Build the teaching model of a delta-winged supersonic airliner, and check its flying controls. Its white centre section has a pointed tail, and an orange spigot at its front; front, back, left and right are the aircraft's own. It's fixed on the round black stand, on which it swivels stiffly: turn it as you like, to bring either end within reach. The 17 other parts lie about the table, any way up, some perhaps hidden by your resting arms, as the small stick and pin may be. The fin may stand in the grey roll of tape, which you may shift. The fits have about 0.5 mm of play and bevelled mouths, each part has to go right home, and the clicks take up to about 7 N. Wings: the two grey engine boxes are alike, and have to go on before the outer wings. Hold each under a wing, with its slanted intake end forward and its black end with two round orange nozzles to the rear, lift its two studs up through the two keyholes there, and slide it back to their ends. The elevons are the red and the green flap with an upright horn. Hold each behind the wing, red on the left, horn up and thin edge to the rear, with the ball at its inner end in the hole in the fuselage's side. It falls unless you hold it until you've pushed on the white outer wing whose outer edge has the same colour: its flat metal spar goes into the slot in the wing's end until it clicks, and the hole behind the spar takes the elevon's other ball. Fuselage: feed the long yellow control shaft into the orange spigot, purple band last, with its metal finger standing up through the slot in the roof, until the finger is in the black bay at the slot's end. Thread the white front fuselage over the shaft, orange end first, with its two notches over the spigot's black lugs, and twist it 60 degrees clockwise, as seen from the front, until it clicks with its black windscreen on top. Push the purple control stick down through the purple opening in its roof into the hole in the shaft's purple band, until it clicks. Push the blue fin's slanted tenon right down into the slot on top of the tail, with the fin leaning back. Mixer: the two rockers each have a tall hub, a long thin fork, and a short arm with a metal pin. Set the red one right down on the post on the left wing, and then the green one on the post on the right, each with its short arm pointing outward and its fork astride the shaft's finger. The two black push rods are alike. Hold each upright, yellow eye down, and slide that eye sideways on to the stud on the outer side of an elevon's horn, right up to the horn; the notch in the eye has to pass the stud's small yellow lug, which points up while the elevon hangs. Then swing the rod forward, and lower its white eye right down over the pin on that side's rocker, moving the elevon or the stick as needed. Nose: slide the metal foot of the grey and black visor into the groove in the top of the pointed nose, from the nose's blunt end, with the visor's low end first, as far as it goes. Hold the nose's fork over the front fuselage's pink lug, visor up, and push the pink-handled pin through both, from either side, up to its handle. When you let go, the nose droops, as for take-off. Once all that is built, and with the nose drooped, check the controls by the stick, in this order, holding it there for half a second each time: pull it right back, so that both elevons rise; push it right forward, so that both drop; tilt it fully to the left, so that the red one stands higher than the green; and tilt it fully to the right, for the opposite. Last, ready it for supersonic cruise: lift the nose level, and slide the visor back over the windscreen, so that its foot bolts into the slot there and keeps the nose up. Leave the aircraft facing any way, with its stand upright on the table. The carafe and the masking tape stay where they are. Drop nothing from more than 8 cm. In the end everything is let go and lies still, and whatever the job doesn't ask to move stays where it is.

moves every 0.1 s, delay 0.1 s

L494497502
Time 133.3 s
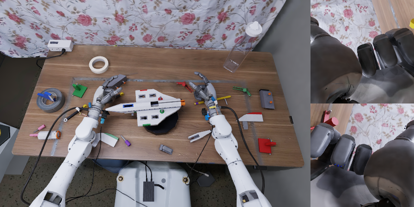C565 R549699374413486547462457418094e586678232 L456701369593493535471543586096e410677231

L488493505
L481489508
L478486510
L482489508
L487492506
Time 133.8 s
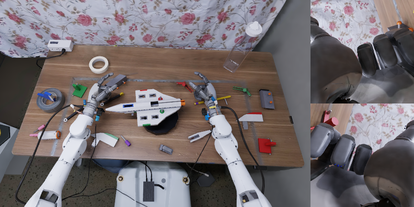C565 R549699374413486547462457418094e586678232 L449697372593493535471543586096e408676232

L494496503
L497498502
hold
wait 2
L494490498503501503500e496498499
L481465489512505511500e485491494
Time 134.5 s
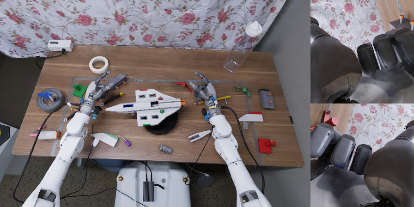C565 R549699374413486547462457418094e586678232 L447695372594494534472541586096e404673232

L469436475522510523500e471482488
L465420459528515535500e460471484
L472423443530521546500e455462481
L480443432527524554500e457456481
L482468432521524558500e462453483
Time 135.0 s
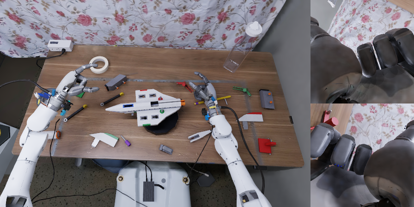C565 R549699374413486547462457418094e586678232 L436664349588547510496485599096e390660227

L478489441515522555500e469454486
L476499456510517546500e478461491
L481501474506510529500e487475494
L492500489503504512500e495490496
L498502496
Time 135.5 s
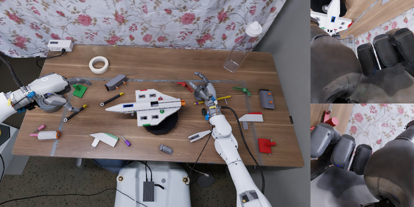C565 R549699374413486547462457418094e586678232 L427662331543590506533478592096e379645222

L501502498
L501501499
L501501499
L501501499
L501501499
L501501499
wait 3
R500491500
R500482500
R501479500
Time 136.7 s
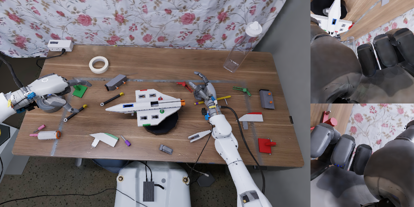C565 R548696375413486547462457418094e587678231 L428662330542591505534479592096e378644222

R501482500
R501491499
R501497499
hold
hold
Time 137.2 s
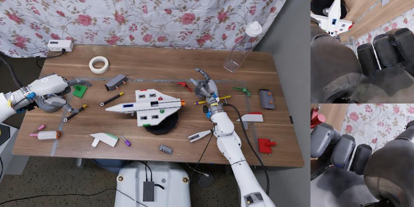C565 R548692374413486547462457418094e591676229 L428662330542591505534479592096e378644222

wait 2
R509491498503499497500e505498498
R527468491512497489500e517492494
R547440478522493477500e532482488
R554425461528487465500e544472484
R547427445529482454500e550462481
R535446434526478446500e549454481
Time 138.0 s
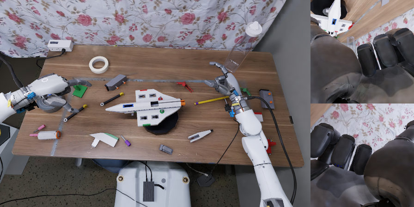C565 R564666359406518528472506404094e604666224 L428662330542591505534479592096e378644222

R528472432520477442500e543450483
R528493440513480444500e534452486
R529503454507484453500e524460490
R522503472504490470500e514474495
R510501490502497488500e506489497
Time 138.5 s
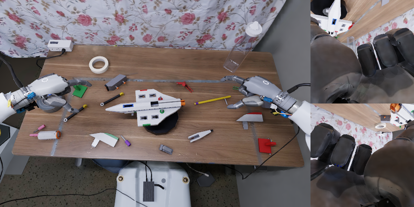C565 R576661333444582512522529407094e619648218 L428662330542591505534479592096e378644222

R502501497
R500502499
hold
hold
L505504503496499497460
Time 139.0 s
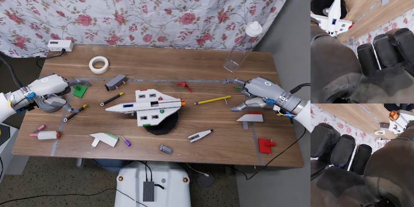C565 R577661332446583512523528407094e620646217 L428662330542591505534479592096e379644222

L510507506493497495460
L519512511488496493460
L525513514485495490460
L532519518479493488461
L537521520476492486484
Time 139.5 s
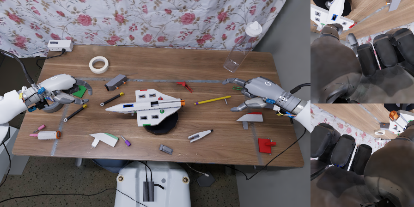C565 R577661332446583512523528407094e620646217 L436668336555583489523497597000e380646227

L541522520474492487500
L541521521473492487500
L540518520473492488500
L539517519473492490500
L535515517475493493500
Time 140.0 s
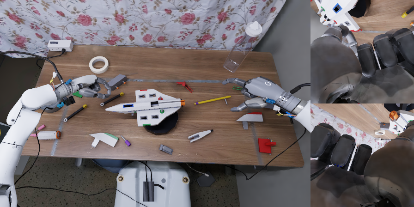C565 R577661332446583512523528407094e620646217 L455681346574557465511542590000e386652238

L532513515478493494500
L523516510484494496500
L516520505489496498500
L508524501494498499500
L503526498
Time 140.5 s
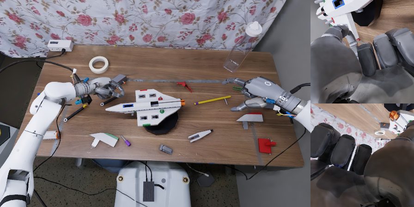C565 R577661332446583512523528407094e620646217 L465690349580542458507563577000e393656246

L500522497
L499519496
L499510498
L499505500
hold
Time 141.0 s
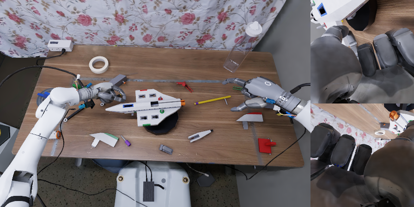C565 R577661332446583512523528407094e620646217 L465697347580542458507563577000e394658245

hold
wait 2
L500500496
L501500492
L501500487501499500500
L500500485502498500500
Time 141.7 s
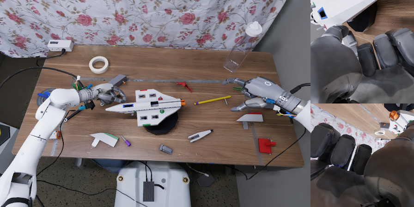C565 R577661332446583512523528407094e620646217 L465697346581543460506562578000e392658242

L500501477503497500500
L502503471503497500500
L505505463505496499500
L507505459507495499500
L511506455507494498500
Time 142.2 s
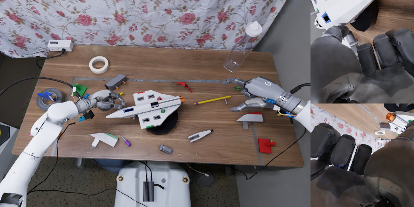C565 R577661332446583512523528407094e620646217 L466695335584546473499552585000e388659225

L513507454506494497500
L517507455505493496500
L519508456504493496500
L523508458503494496500
L525508459501494497500
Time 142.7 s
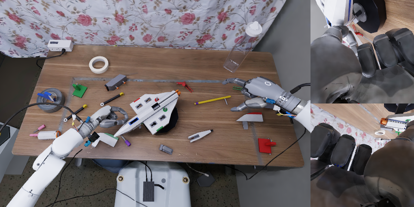C565 R577661332446583512523528407094e620646217 L472694319589544492489540591000e388661202

L528509462501499499500
L531509464502504500500
L533508469503508501500
L535508471504510501500
L535506475506511501500
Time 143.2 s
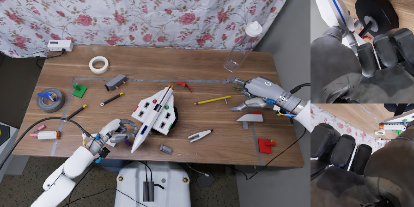C565 R577661332446583512523528407094e620646217 L485695306588546492493531595000e391662193

L535504479507510501500
L531503484506508501500
L529503486505507501500
L521502490504505501500
L515502491502504500500
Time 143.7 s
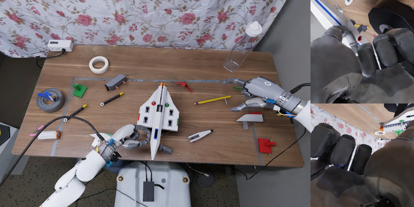C565 R577661332446583512523528407094e620646217 L497696300586550487503520598000e392664195

L505501494
L499501495
L498501496
L499501497
hold
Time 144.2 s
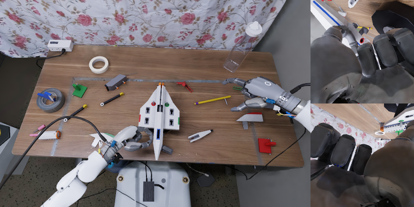C565 R577661332446583512523528407094e620646217 L498696299586550486505519598000e392664196

hold
hold
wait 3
R507505504498503500475 L500491500
R514511507496507501475 L500482500
R526520513493515502491 L500472500
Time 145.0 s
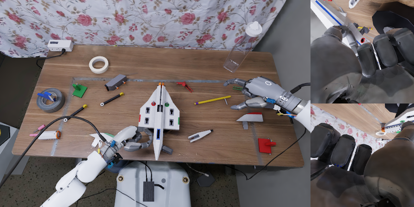C565 R579663333447584512519526405068e620646216 L498693298586549485505520598000e391663195

R535525517491520503500 L500467500
R544532520489525505500 L488467512501498499500
R551537522489528505500 L476471524501496496500
R554540520490531505500 L462475538501492494500
R554539519491532505500 L455476545501490492500
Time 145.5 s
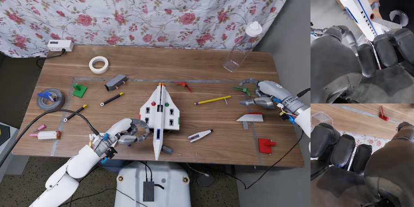C565 R603679344449583522473509404068e618650211 L491679305589544489502520598000e390661196

R554539517493533505500 L451475548502489491500
R553538516495534504500 L449475548502488491500
R550538512496534503500 L448476547501488490500
R547536511498534503500 L447476545502489490500
R545533510499534502500 L447476544502489490500
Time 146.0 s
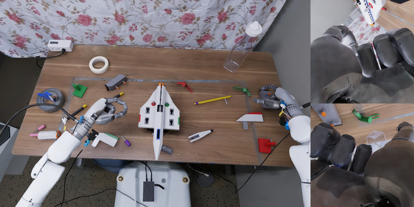C565 R633698351465583543422499438068e612659211 L467667327596528506488521597000e393665199

R542532509499534501500 L446475544502488489500
R538528507499534499500 L447475543502488488500
R536527506499533499500 L447475541502489488500
R528526506498529499500 L453477536502490490500
R524524506497525498500 L457479532501491491500
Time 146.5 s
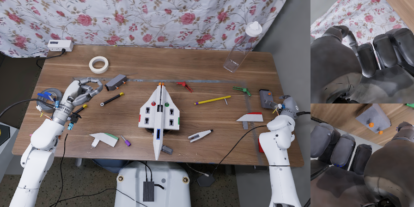C565 R656713351498585552400502493068e601669226 L443657347597508524475523594000e396669206

R514523508497517499500 L466483526501493492500
R507524509498510500500 L471486522501494494500
R503521507499504500500 L480490516501496496500
R500517506 L485493512501497497500
R499509503 L492496506
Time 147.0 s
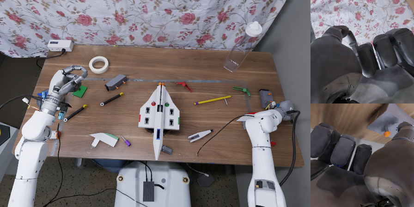C565 R661723354508587549401504510068e592671240 L431651356595498532469525592000e397671212

R498504502 L496498503
R498501501 L499498501
R498500501 L499498501
hold
hold
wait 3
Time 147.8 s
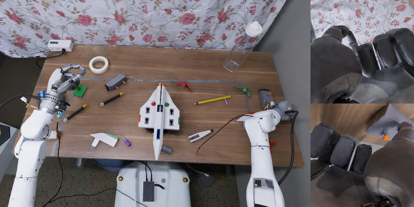C565 R661724354508587549401504510068e591671242 L430650356594498533469525592000e398671213

hold
R498506504500501502500
R495512508501502503500
R495516512
R498518513
R501514509
R500510507
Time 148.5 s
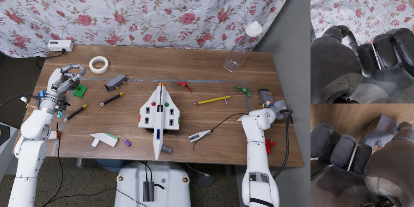C565 R659731359507587550401501511068e588670247 L430650356594498533469525592000e398671213

R500504504500501500460
R500501502500501501460
R500499501500500501460
R501499501500500500460
R502500500500500500460
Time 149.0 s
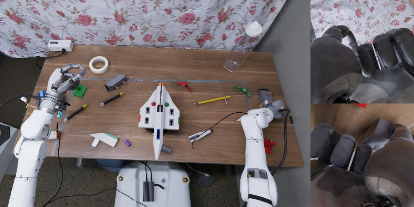C565 R659732360506587550401500512047e587669249 L430650356594498533469525592000e398671213

R502496500
R501493500
R501483500
R501478500
R502474501
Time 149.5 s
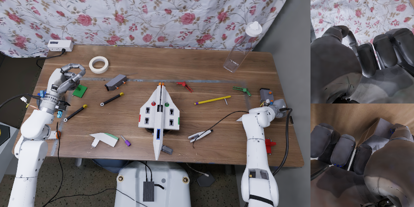C565 R659727360506587549401500512047e588669248 L430650356594498533469525592000e398671213

R501475500
R501485500
R501494500
hold
hold
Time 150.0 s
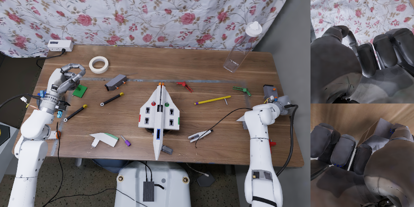C565 R659721360506586550401500512047e591668247 L430650356594498533469525592000e398671213

hold
R502498501500499499490e501500499
R502491506502497497490e503500497
R502480513505494495490e505501493
R502469519507491494490e508501490
R500459523509488492490e511500487
R497449525511485489490e513500483
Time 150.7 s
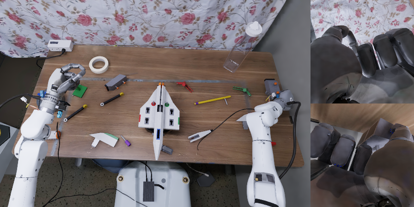C565 R659710367507581558400508500047e593668243 L430650356594498533469525592000e398671213

R488442525512482487490e514500480
R478438524512480486490e515499479
R466435521511477485490e516498478
R452433517511474483490e517496477
R439435510510472482490e518494476
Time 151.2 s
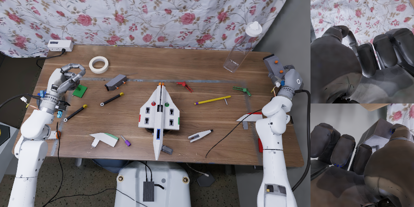C565 R645678380500566575413536467047e600667234 L430650356594498533469525592000e398671213

R426442502508471481490e517493476
R416451493507470480490e517492477
R407461484506469480490e516490477
R404473474504469480490e516489478
R404484464502469480490e514488480
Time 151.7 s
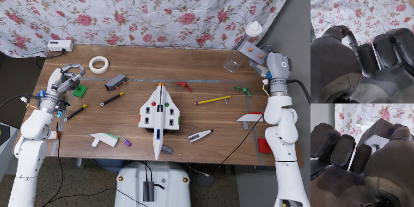C565 R601655377480561577458565437047e608663223 L430650356594498533469525592000e398671213

R407495457501471480490e513488481
R414503452501472481490e512488483
R423510449500474483490e511488486
R436514449499477485490e509489488
R447516453499480487490e508490490
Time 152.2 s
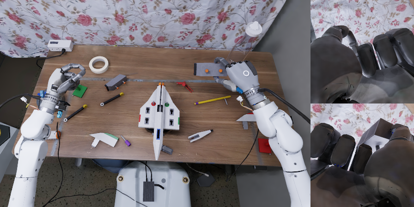C565 R559656354466570563513570430047e613658216 L430650356594498533469525592000e398671213

R460515460499484489490e506492493
R473511469499488492490e504494495
R485506481499493495490e503496497
R495502493500498498490e501498499
hold
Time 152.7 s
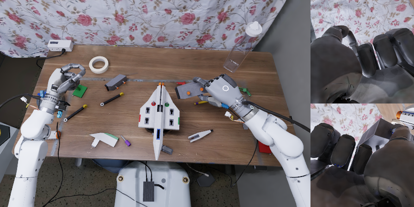C565 R546662342464575556534566433047e616655213 L430650356594498533469525592000e398671213

hold
R501498501
R501498501
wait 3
R493495499501498499490e500500504
R475481495505492497490e499499514
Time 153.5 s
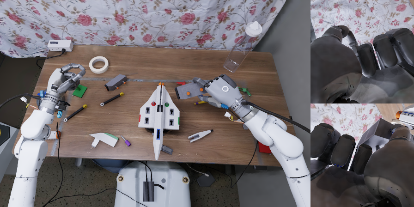C565 R545661342464575556534566433047e615655216 L430650356594498533469525592000e398671213

R451465487511484494490e498499527
R435453479516478490490e497496538
R428448470519474487490e496492546
R431451464520474485490e495487549
R441459462520476484490e495483547
